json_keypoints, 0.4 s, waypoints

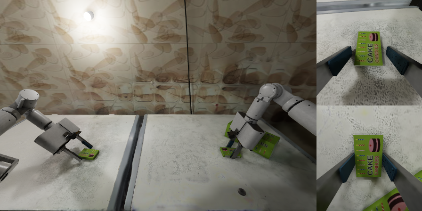R 542 -345 16, 2 22 -98, 100 -8 0, 51. L 536 356 20, -10 -71 -69, -99 14 0, 72. Base. Camera 50 1 504, 90 0 -44, 0 -100 -1
{"right": {"points": [539.6, -371.3, 132.7, 506.4, -342.6, 15.6, 577.0, -348.4, 15.6]}, "left": {"points": [548.6, 442.1, 102.6, 490.7, 362.9, 19.7, 581.6, 350.0, 19.4]}, "base": [0.0, 0.0, 0.000]}

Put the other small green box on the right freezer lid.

{"right": {"points": [539.8, -369.1, 140.8, 507.4, -340.9, 23.6, 576.0, -346.0, 23.6]}, "left": {"points": [546.8, 444.2, 112.5, 488.7, 364.8, 29.8, 579.6, 352.0, 29.2]}}
